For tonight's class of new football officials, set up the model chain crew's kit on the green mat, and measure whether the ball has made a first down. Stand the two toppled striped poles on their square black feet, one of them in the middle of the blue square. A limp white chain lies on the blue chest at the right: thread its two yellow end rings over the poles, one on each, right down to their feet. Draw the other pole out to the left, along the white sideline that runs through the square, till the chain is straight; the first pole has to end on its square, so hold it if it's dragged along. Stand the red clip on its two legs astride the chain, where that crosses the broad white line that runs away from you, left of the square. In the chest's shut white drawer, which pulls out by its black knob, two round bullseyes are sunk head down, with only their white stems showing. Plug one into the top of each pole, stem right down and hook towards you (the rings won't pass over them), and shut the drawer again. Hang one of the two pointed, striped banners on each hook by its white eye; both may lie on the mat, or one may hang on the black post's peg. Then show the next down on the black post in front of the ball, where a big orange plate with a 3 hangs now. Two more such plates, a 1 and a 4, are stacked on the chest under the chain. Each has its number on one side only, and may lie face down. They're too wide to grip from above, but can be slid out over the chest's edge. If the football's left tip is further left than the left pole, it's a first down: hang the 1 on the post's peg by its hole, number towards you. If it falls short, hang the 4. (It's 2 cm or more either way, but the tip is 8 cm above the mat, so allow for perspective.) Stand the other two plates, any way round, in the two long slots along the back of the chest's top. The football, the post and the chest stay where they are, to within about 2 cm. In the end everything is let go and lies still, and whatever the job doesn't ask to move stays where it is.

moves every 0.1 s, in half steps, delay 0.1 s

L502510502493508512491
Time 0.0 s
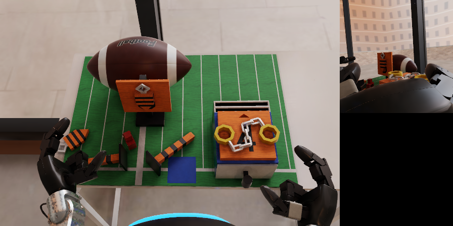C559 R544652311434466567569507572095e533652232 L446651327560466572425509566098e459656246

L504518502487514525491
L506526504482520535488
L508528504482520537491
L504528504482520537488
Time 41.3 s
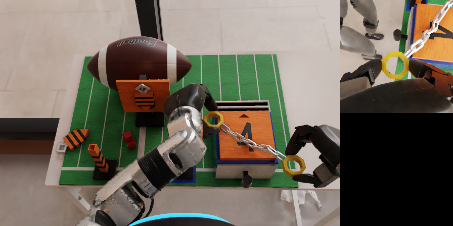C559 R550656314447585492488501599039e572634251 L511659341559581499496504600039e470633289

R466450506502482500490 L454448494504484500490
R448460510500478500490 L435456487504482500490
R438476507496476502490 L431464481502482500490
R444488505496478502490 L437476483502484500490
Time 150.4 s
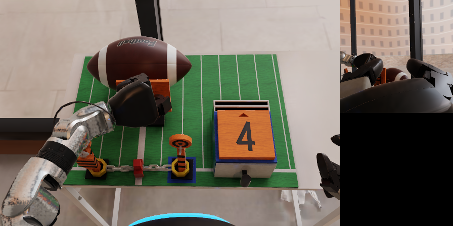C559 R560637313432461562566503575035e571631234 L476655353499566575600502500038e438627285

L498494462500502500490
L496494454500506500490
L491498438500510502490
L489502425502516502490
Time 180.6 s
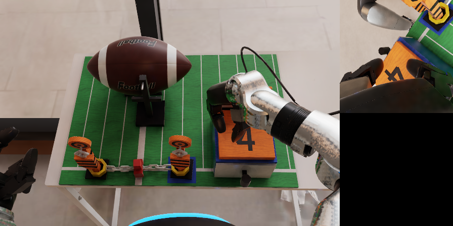C559 R519656332509584446451551570035e551610296 L427631314561467572427511567052e417607244

L500500500500500500505
L500500500500500500505
R500506498 L500500500500500500505
R500512498 L500500500500500500505
R500514500 L500500500500500500505
R502518498 L500500500500500500505
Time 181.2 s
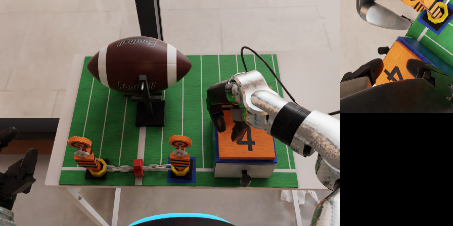C559 R519656332509584446451550571035e551610296 L427631314561467572427511567052e417607244

R504522498 L500500500500500500505
R504520498 L500500500500500500505
R502520498 L500500500500500500505
R504520496 L500500500500500500505
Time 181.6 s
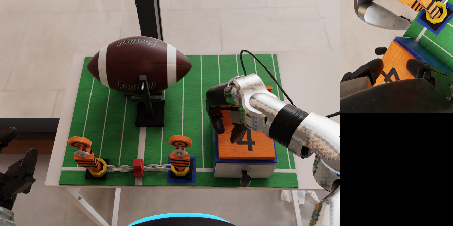C559 R519659332509584447450550571035e550611296 L427631314561467572427511567052e417607244

R504520496 L500500500500500500505
R504516496 L500500500500500500505
R504512498 L500500500500500500505
R504510496 L500500500500500500505
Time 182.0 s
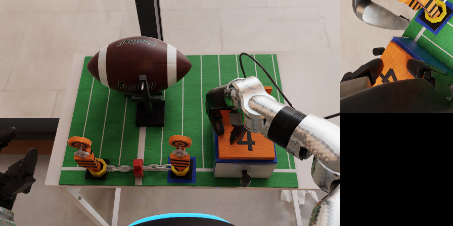C559 R518661333509584447450550571035e550612296 L427631314561467572427511567052e417607244

R504510496 L500500500500500500505
R504510496 L500500500500500500505
R504508496 L500500500500500500505
R502506496 L500500500500500500505
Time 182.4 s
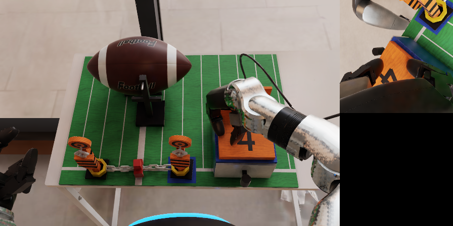C559 R519661332509584447451550571035e550613296 L427631314561467572427511567052e417607244

R502506496 L500500500500500500505
R500500500 L500500500500500500505
L500500500500500500505
R500498500 L500500500500500500505
R500496498
R500494498
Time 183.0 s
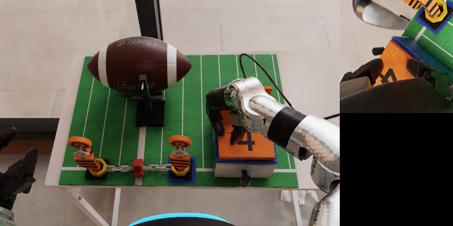C559 R519661332509584446450550571035e550613296 L427631314561467572427511567052e417607244

R500494498
R510500496
R520506497
R536506494
R548506490
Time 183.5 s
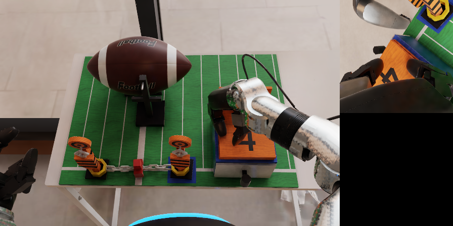C559 R520661332509584447450550571035e551613296 L427631314561467572427511567052e417607244

R561506487
R561506485
R559506485
R553506484
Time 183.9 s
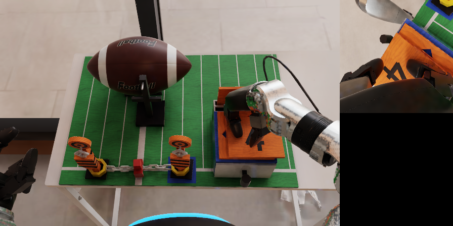C559 R529661331509585448450549571035e557612292 L427631314561467572427511567052e417607244

R541506488
R537506488
R533504489
R533504489
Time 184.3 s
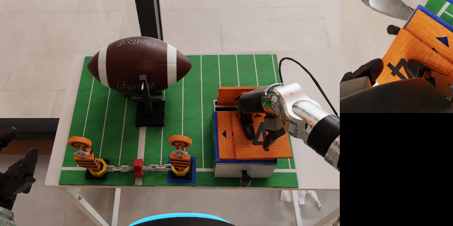C559 R535661330509585448449549571035e561611290 L427631314561467572427511567052e417607244

R526506491
R524506493
R526506493
R528506491
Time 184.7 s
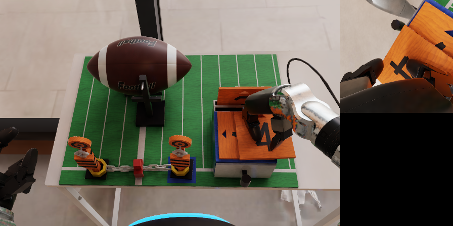C559 R538661329509585448448549570035e562611288 L427631314561467572427511567052e417607244

R524506491
R518504493
R512506495
R512506495
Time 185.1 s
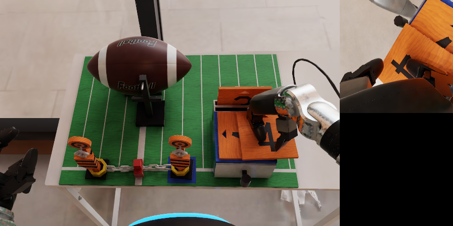C559 R540661329509585448448549570035e563610288 L427631314561467572427511567052e417607244

R512506495
R510504494
R510504494
R510506494
R510506494
R508486496498504500500
R504468498
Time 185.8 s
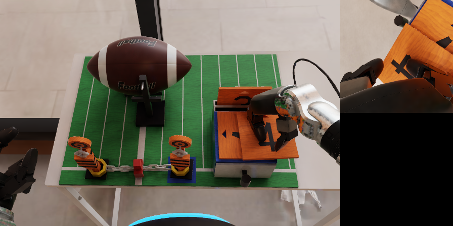C559 R541661329509585448449549570035e563610287 L427631314561467572427511567052e417607244

R502462502498512506500
R492458510497518512500
R497468512491530516500
R501474512489538518500
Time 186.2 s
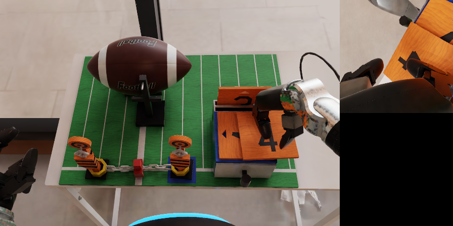C559 R542657329505583445453551572035e564609287 L427631314561467572427511567052e417607244

R502480508485542521500
R500482506485544523500
R498484502483544523500
R498486500483544523500
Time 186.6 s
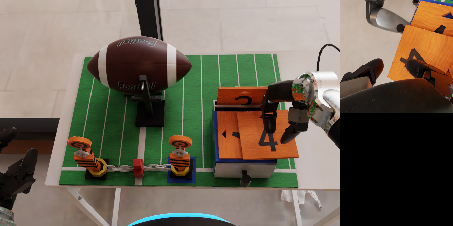C559 R543655330483577439466554577035e563609288 L427631314561467572427511567052e417607244

R498486498483542523500
R496488496483542523500
R498486496483542521500
R500486496481544521500
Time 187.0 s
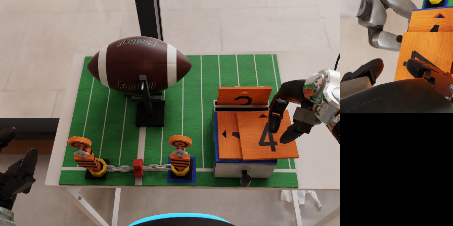C559 R544653330460568438480559578035e564610287 L427631314561467572427511567052e417607244

R506486496481544519500
R508486496481544519500
R512486497481544519500
R514488497481544519500
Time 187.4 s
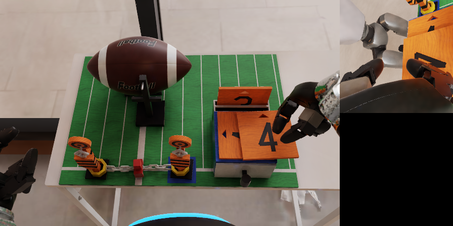C559 R545652329442558443491565575035e564610287 L427631314561467572427511567052e417607244

R520488497481544521500
R522490495481544521500
R526492495483544523500
R528492495483544523500
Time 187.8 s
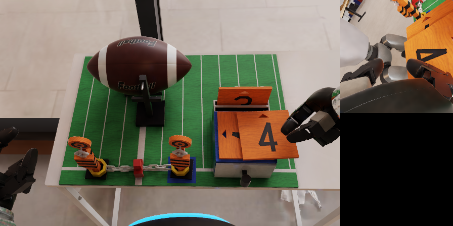C559 R548652328424546454503573568035e565610286 L427631314561467572427511567052e417607244

R532496493485542525500
R534498494485542525500
R535502490487542525500
R533504489487544525500
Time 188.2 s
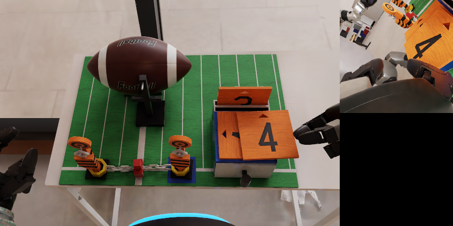C559 R555652326408530474510581558035e566612285 L427631314561467572427511567052e417607244

R531510485487542525500
R529514485487542523500
R525518483485542521500
R521520481483544521500
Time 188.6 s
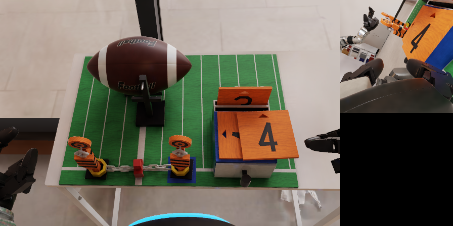C559 R560656323401516495512587547035e567615282 L427631314561467572427511567052e417607244

R515524481481544521500
R511526480481542521500
R501526484481542521500
R495526486479540521500
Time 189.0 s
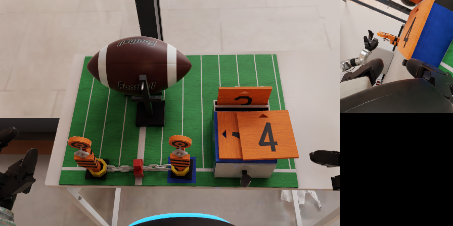C559 R562661320401507515512593535035e569618279 L427631314561467572427511567052e417607244

R484520489479538523500
R482516493479538523500
R486506497485526517500
R482500505489524520500
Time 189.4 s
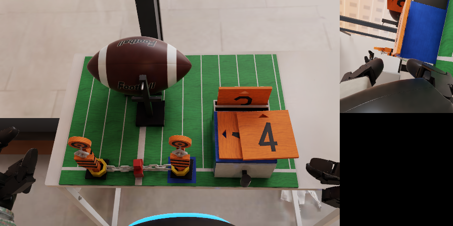C559 R561667317408500539508598518035e570622276 L427631314561467572427511567052e417607244

R484502507489526520500
R486500505489524520500
R490496510491524518500
R491494512493524518500
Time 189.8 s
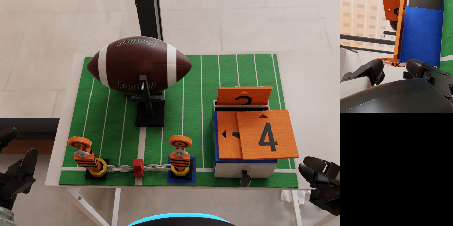C559 R558668317414496551502599511035e570624276 L427631314561467572427511567052e417607244

R489494512495524520500
R491492512495520518500
R491492512497516518500
R496492506497510512500
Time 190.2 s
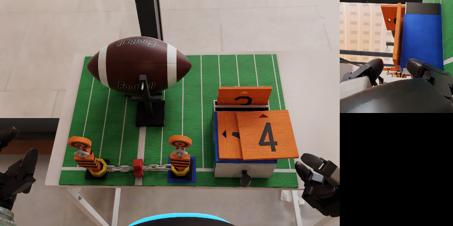C559 R557668319422491562494600507035e569626275 L427631314561467572427511567052e417607244

R498492504500506506500
R500492504
R500494502
R502494500
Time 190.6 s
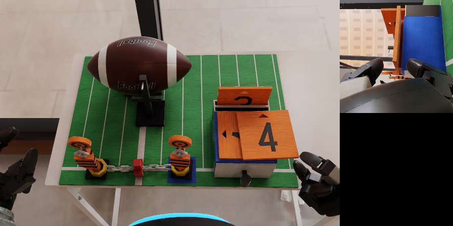C559 R556668319424490564492599506035e569626275 L427631314561467572427511567052e417607244

R500494500
R500496500
hold
hold
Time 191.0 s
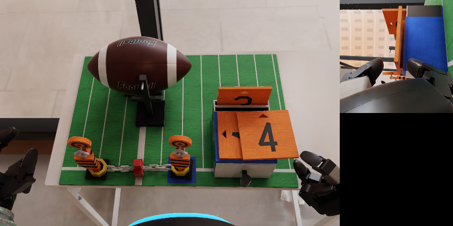C559 R556667320424488564490599507035e569626275 L427631314561467572427511567052e417607244

hold
hold
R492500508
R485498515
R479494521
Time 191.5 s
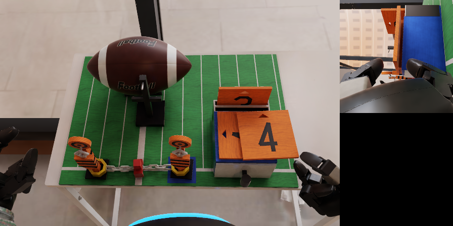C559 R557668319424490564492600506035e569626275 L427631314561467572427511567052e417607244

R483494515
R485496511
R485494513
R483494513
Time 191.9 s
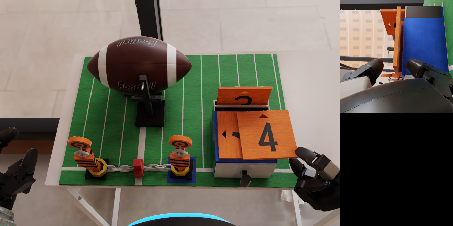C559 R554667322424490565492600506035e568627276 L427631314561467572427511567052e417607244

R485494513504500504500
R485494513
R485496513
R490498510
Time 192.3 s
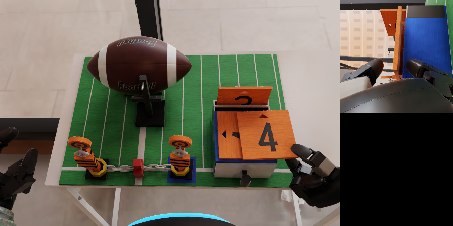C559 R552667324424489564492599507035e567627277 L427631314561467572427511567052e417607244

R494496506
R494494506
R494494504
R494494504
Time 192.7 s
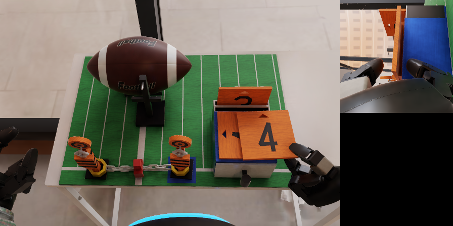C559 R552667324424490565492599506035e567627277 L427631314561467572427511567052e417607244

R494496502
hold
hold
hold
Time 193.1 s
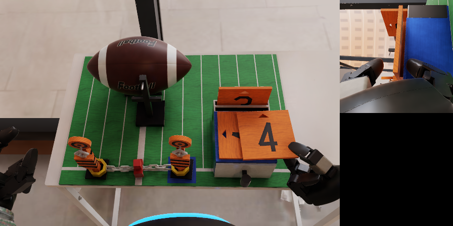C559 R551667324424488564491599507035e567627277 L427631314561467572427511567052e417607244

hold
hold
hold
R500500500500500500464
R500500500500500500464
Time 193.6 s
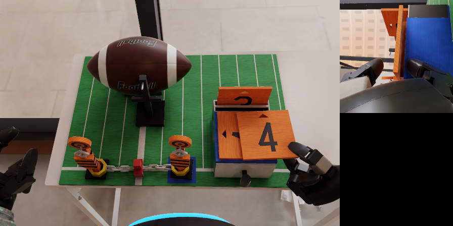C559 R551667324424488564491599508031e567628277 L427631314561467572427511567052e417607244

R500500500500500500475
R500500500500500500493
hold
hold
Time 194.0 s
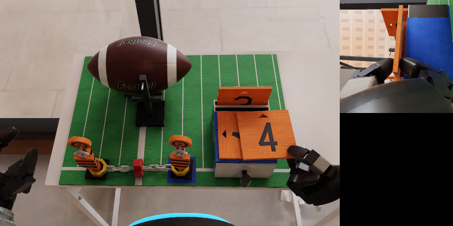C559 R551667324424488564491599508006e567627277 L427631314561467572427511567052e417607244

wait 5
R516490499500500492498
R532478499501502482498
R530470501509498478498
R518464509519494483498
R495462516529484487498
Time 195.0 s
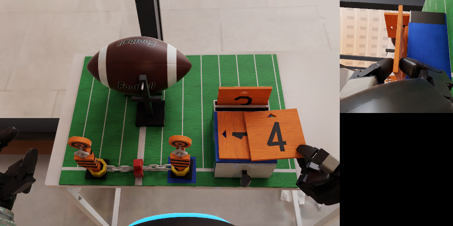C559 R555664324423494564500600509006e569626275 L427631314561467572427511567052e417607244

R485464517535478488498
R475468515535472486498
R471468515533468483498
R469470517531468481498
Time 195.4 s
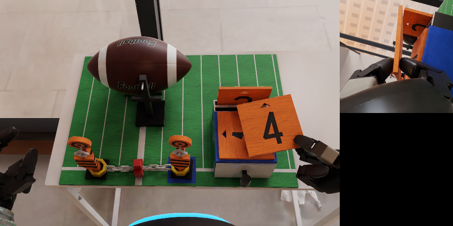C559 R552658327415488551503596528006e571624274 L427631314561467572427511567052e417607244

R469468521531468479498
R471468523531470477498
R473468525531472473498
R477470527529474471498
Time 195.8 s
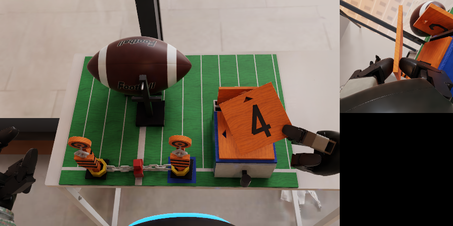C559 R546652330406490532506589545006e570622277 L427631314561467572427511567052e417607244

R479472529529476469498
R483474527530476467498
R485476525530476467498
R487476521530474467498
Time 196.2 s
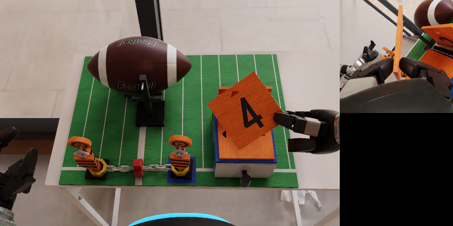C559 R542648335401503517512579561006e569619280 L427631314561467572427511567052e417607244

R489478522529476469498
R491478520529476469498
R493476522531474469498
R495476522533474469498
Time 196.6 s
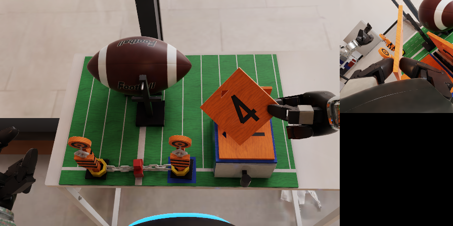C559 R539644338401517503514566574006e567616282 L427631314561467572427511567052e417607244

R499476522533474469498
R503476522533476469498
R503476524533476469498
R507478524536478468498
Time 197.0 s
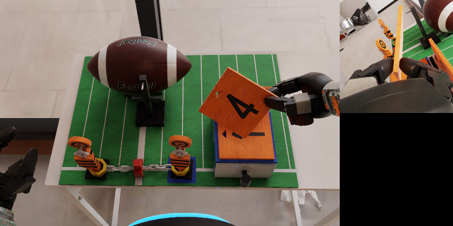C559 R538641341406533493511550586006e567613284 L427631314561467572427511567052e417607244

R509480524536478468498
R509482520536478466498
R509484520536478466498
R511488517534478465498
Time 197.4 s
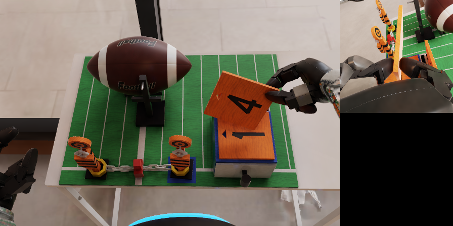C559 R538640343415550488506533594006e566612284 L427631314561467572427511567052e417607244

R511490517534478465498
R511494519531478469498
R507498522529480473498
R507502528521488481498
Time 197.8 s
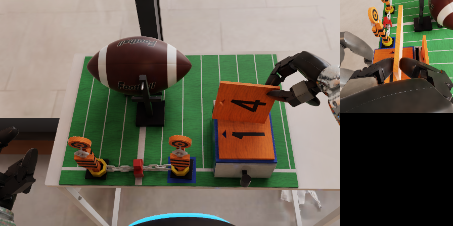C559 R539640345426566486497518598006e567612284 L427631314561467572427511567052e417607244

R507502530513494489498
R507498530508498492498
R507494526508498494498
R507492522508500494498
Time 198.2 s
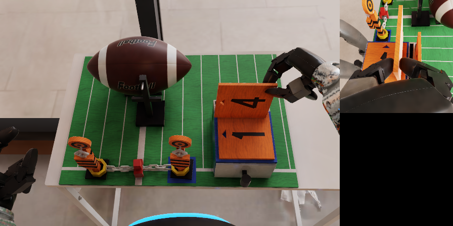C559 R539643348431571486493513599006e564613286 L427631314561467572427511567052e417607244

R505494522506500496498
R505496522506500496498
R505496522504502496498
R507496514504502496498
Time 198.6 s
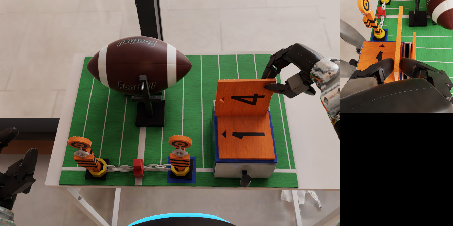C559 R539643351431571486492512599006e562613288 L427631314561467572427511567052e417607244

R508496510
R506494506
R506494506
R506494506
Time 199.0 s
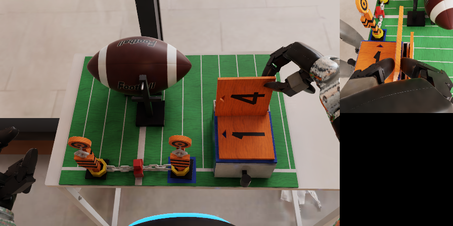C559 R539643352431571487493511599006e561613289 L427631314561467572427511567052e417607244

R506494506
R504494504
R502494502
R500494502
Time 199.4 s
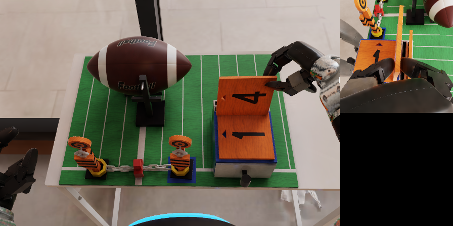C559 R540643352432572488493511599006e561613289 L427631314561467572427511567052e417607244

R500496502
R500496502
R500496502
R498496500
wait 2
